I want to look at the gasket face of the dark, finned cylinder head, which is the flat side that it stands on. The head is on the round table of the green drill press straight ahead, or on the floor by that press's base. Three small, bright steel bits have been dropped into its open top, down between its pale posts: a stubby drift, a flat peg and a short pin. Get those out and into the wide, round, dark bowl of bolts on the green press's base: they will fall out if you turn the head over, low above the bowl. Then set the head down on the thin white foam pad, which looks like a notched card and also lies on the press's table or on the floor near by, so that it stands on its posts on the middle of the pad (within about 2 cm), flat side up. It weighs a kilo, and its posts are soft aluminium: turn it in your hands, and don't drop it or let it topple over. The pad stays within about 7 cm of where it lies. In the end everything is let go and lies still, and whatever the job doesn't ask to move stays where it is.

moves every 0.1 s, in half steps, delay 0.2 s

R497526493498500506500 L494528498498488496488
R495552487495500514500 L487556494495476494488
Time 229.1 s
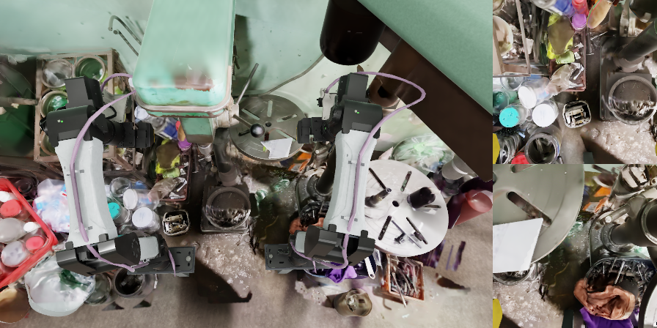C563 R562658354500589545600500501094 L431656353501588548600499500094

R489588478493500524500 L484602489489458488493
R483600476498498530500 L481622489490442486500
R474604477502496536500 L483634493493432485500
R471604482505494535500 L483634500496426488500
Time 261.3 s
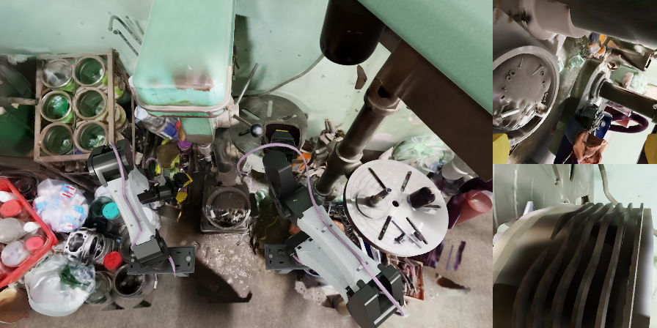C563 R535677357507536593506407536092 L452759358574553542537417541082

R512620416445492467500
R518610412446496465500
R524590410453498462500
R529572410457502460500
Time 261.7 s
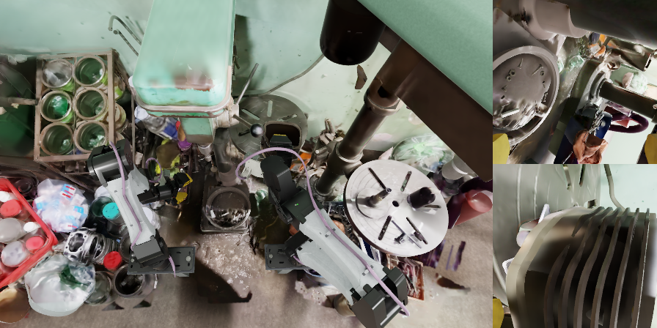C563 R533677353504537593505407537092 L452759358574553542537417541082

R521548417471504472500
R514532427482508480500
R515536440485512482500
R518544454488514479500
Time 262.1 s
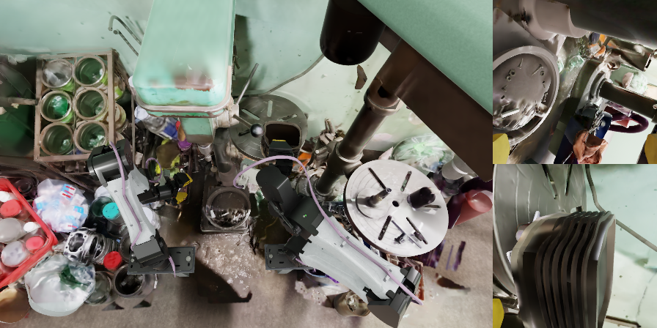C563 R530668344500533595510406532092 L452759358574553542537417541082

R526568470480514466500
R529586479474510457500
R529596486471506451500
R522598486468500448500
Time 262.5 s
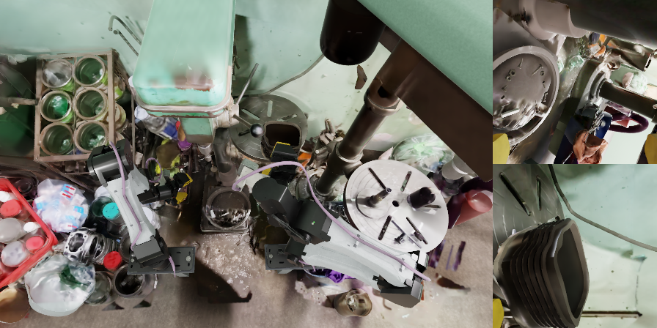C563 R528659339500524597526406523092 L452759358574553542537417541082

R518598485468498448500
R518600485468496448500
R518594485470496449500
R521584483472496453500
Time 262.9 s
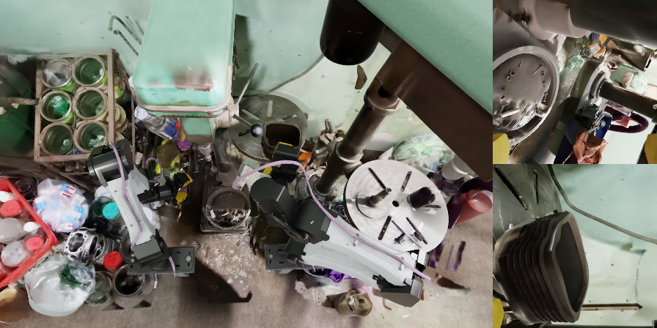C563 R529660339503525597526406523092 L452759358574553542537417541082

R521568483476496461500
R520552485481496467500
R520540485485496472500
R518530488487498476500
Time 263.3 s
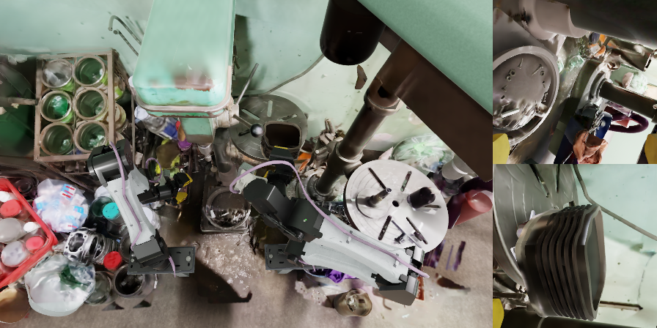C563 R529667339505531595516406529092 L452759358574553542537417541082

R517520490491498481500
R515514493493500485500
R511510495495500489500
R507506497496500492500
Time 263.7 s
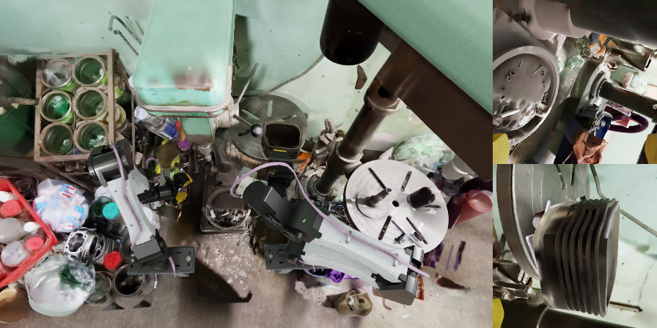C563 R531670338506534594510406534092 L452759358574553542537417541082

R504502498
hold
R499496502
R499494502
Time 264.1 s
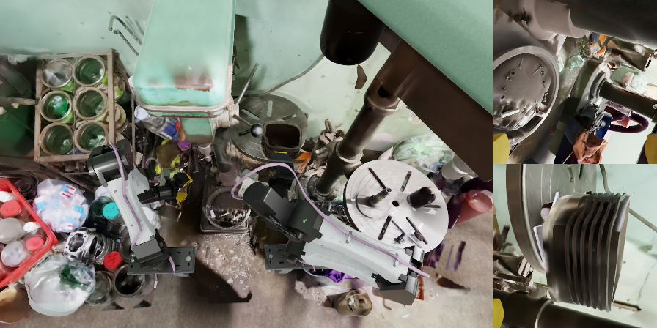C563 R532672337508536593505407536092 L452759358574553542537417541082

R499494502
R499494502
R499494502
R499494502
R499494502
R499494502
R499496502
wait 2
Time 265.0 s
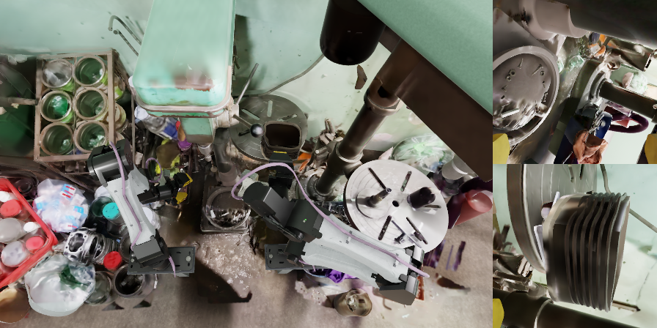C563 R532672337507536593505407536092 L452759358574553542537417541082

hold
hold
hold
hold
hold
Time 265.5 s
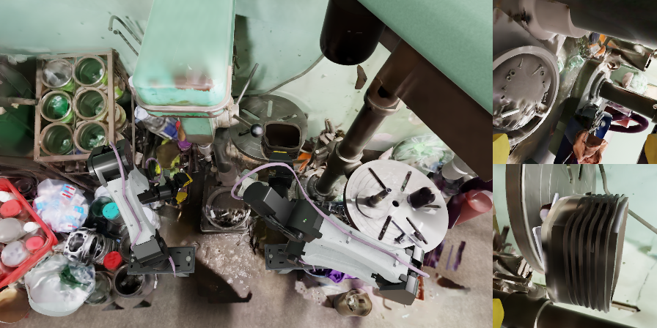C563 R532671337507536593505407536092 L452759358574553542537417541082

hold
hold
hold
hold
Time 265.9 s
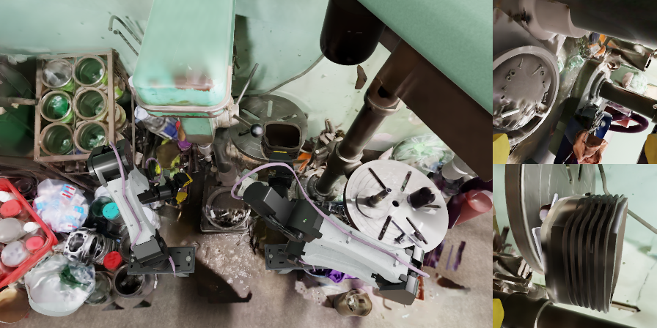C563 R531671337507536593506407536092 L452759358574553542537417541082

hold
hold
